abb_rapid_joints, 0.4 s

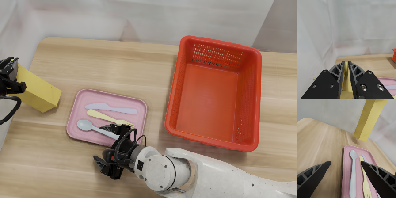R joints -67 -64 15 -109 2 33 2, 288 177 48, 39 76 -53, 90 -20 38, 82. L joints 105 -57 -125 -124 -30 55 -24, 441 375 245, 88 -14 -45, -17 -99 -1, 9. Camera 95 39 802, 41 0 -91, 0 -100 0
T_ROB_R: MoveAbsJ [-67.1,-64.4,14.6,-109.1,2.5,33.4,2.4], vmax, fine, tool0;
T_ROB_R: g_MoveTo 82.4;
T_ROB_L: MoveAbsJ [105.2,-56.7,-124.7,-123.8,-29.7,55.1,-24.0], vmax, fine, tool0;
T_ROB_L: g_MoveTo 8.6;

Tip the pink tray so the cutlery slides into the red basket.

T_ROB_R: MoveAbsJ [-66.7,-64.8,14.1,-107.3,2.3,32.4,2.6], vmax, fine, tool0;
T_ROB_R: g_MoveTo 41.2;
T_ROB_L: g_MoveTo 0.0;
